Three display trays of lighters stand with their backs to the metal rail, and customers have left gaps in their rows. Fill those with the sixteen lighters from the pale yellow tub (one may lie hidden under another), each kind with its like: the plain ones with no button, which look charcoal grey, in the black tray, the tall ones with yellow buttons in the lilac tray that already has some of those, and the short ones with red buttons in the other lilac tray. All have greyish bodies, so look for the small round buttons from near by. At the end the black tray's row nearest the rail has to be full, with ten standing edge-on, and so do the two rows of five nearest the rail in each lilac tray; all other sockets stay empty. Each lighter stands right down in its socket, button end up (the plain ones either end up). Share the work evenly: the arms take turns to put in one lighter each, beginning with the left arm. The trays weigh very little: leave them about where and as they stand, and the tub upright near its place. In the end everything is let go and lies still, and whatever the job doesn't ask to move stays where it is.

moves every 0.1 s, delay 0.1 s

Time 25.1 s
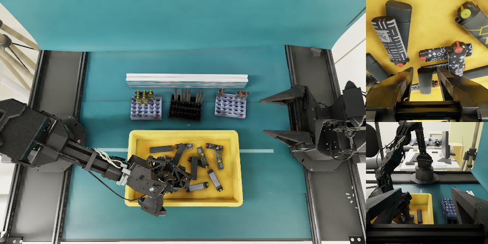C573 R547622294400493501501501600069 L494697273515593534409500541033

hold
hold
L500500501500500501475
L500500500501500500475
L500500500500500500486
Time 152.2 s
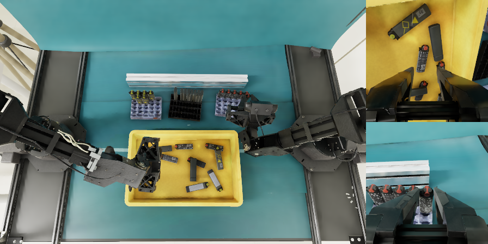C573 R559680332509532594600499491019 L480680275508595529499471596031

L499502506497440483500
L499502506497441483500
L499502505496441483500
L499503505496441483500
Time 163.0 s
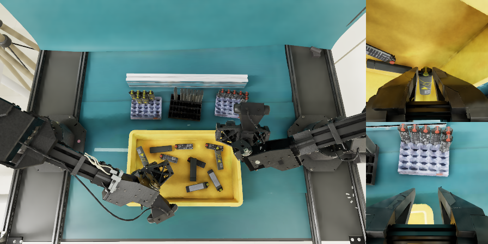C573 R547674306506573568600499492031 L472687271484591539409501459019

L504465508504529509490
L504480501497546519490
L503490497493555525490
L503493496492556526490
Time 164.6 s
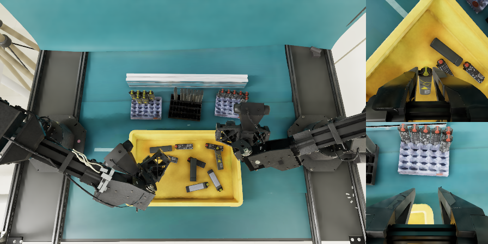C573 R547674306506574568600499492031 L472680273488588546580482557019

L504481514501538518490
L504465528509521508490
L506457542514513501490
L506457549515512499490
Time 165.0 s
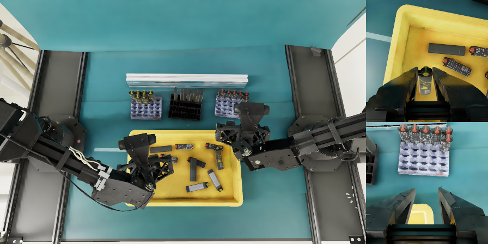C573 R547674306506574568600499492031 L473674278490585552599502517019

L505467547515511499490
L503476541514509500490
L502482533512508501490
L501487523508506500490
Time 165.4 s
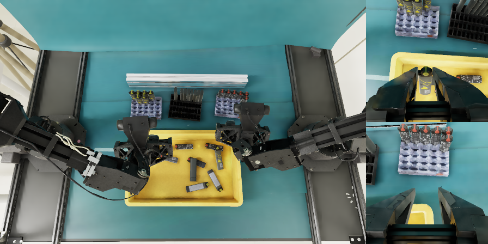C573 R547674306506574568600499492031 L474663294498574567600500504019

L501493520505504500490
L501498518504503500490
L501500517503502500490
L501499514503502500490
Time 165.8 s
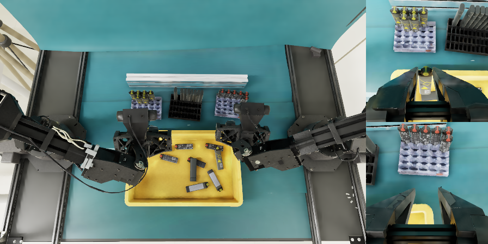C573 R547674306506574568600499492031 L474663300500572570600499501019

L501498512502502500490
L501499510502502501490
L501499510
L501499510503501500490
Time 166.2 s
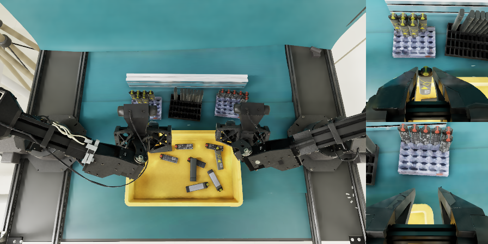C573 R547674306506574568600499492031 L474663303500571570600500500019

L501498509503501500490
L501498506
L501497504
L501497503
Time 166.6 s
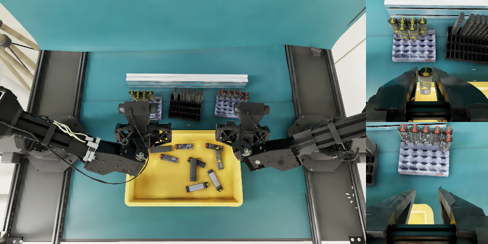C573 R547674306506574568600499492031 L474664305501570571600500499019

L501497503
L501497503
L500498502
hold
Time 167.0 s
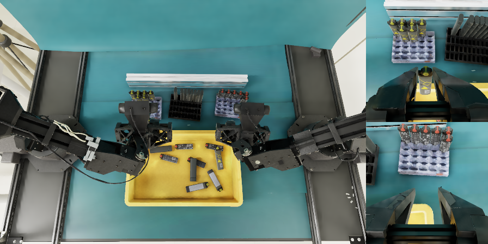C573 R547674306506574568600499492031 L475663305501570572600500499019

hold
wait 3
L503500511503500500490
L505500523507500499490
L507500533509499499490
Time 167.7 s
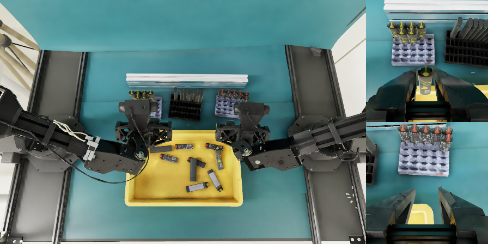C573 R547674306506574568600499492031 L475662309502567574600499498019

L508502535510498499490
L508507538513498499490
L509511540516499499490
L508511535515500500490
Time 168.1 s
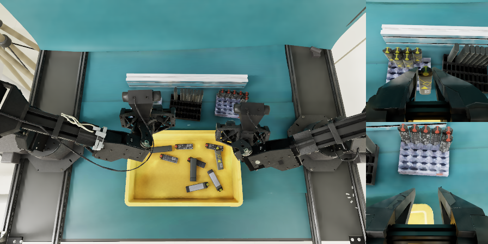C573 R547674306506574568600499492031 L477663322502555584600497500019

L506512534516500501490
L503512532516500500490
L502513528514500501490
L500514519508500501490
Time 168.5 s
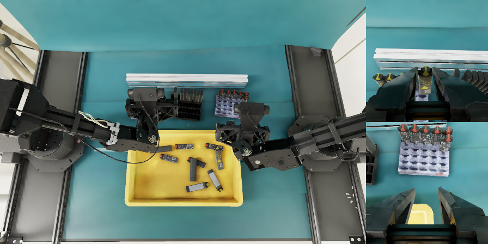C573 R547674306506574568600499492031 L479665332502541591600497500019

L499515511504500501490
L499515505
L498516502
L497516501
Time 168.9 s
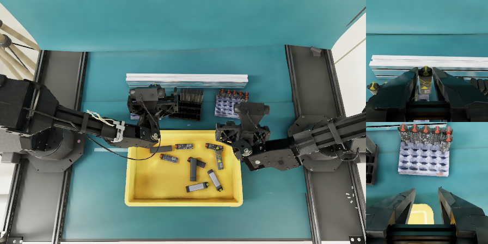C573 R547674306506574568600499492031 L478669336502536593600497499019

L498515500
L498513501
L498512501
L499513501
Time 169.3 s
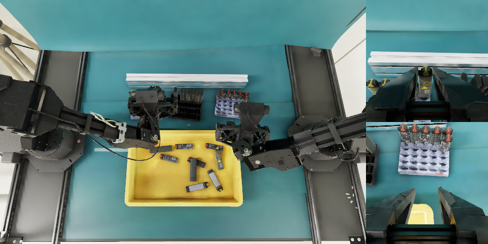C573 R547674306506574568600499492031 L478672336502536593600497499019

L499513500
L498512501
L498509501
L498506501
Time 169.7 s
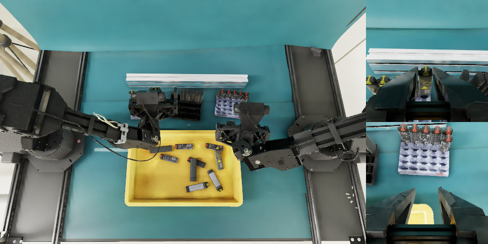C573 R547674306506574568600499492031 L478674336502536593600498499019

L499506500
L499505501
L499505501
L499504500
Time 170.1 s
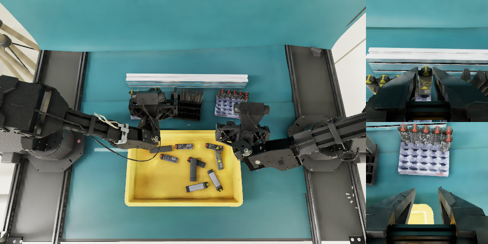C573 R547674306506574568600499492031 L478675336502536593600498499019

L499502500
hold
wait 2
L500503500
L500505500
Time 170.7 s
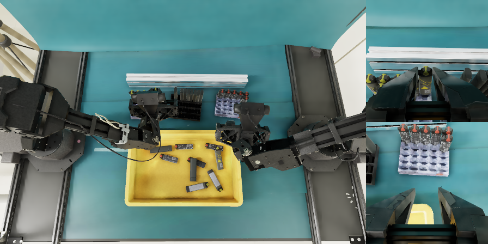C573 R547674306506574568600499492031 L478676336501535593600498499019

L500507500
L500507500
L500508501
L500505501
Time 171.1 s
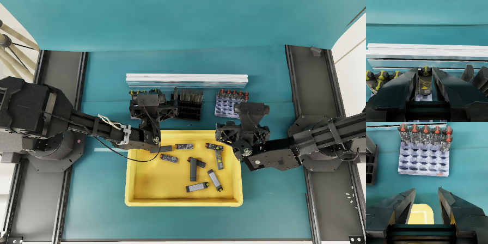C573 R547674306506574568600499492031 L478678336501536593600498500019

L500502501
hold
hold
R498498498496499500500 L500500500500500500514
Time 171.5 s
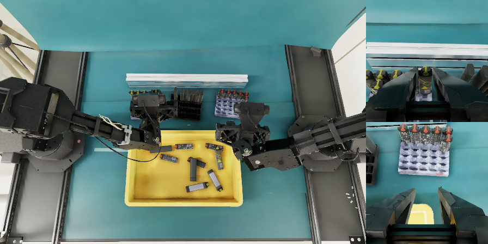C573 R547674306506574568600499492031 L478679336501535593600498499019

R495496496491499501500 L500500500500500500514
R483497489485500502500 L500499500500500500511
R473498484481501502500
R467501480481501502500 L500499499498503498500
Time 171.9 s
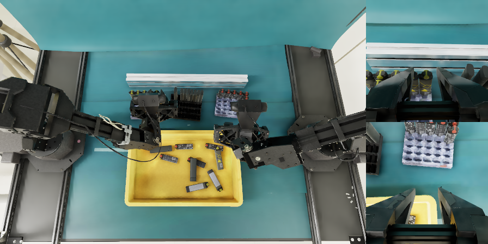C573 R542672302503583556600499495031 L478679336501535594600498499031

R466506478482501501500 L500499498497505497500
R469508479485501501500 L500498498497506496500
R469510479485501501500 L500497497496508493500
R467510479484501501500 L500497496494511492500
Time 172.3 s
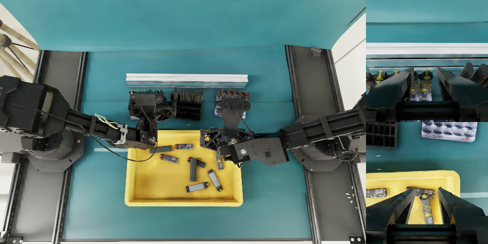C573 R531674293502592538600499496031 L478678336509537592600494493031

R469510482486501501500 L500497496494512492500
R468511481484501501500 L500495494492513491500
R467512480482501501500 L499495492491514490500
R474510486486501501500 L500496493493511492500
